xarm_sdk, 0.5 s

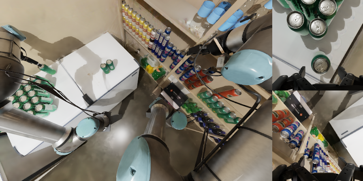R 370 -359 421, 46 0 -89, 0 100 0, 88. L 536 845 148, 0 0 -100, 39 92 0, 87. Camera 76 2 768, 27 -5 -96, -6 -100 3
right.set_servo_cartesian([370.4, -359.0, 420.9, -180.0, 27.7, 180.0])
right.set_gripper_position(850)
left.set_servo_cartesian([535.5, 845.0, 147.6, -179.9, 0.0, 157.2])
left.set_gripper_position(843)

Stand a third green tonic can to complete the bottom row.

left.set_servo_cartesian([534.8, 845.2, 119.3, -179.9, 0.0, 156.1])
left.set_gripper_position(847)
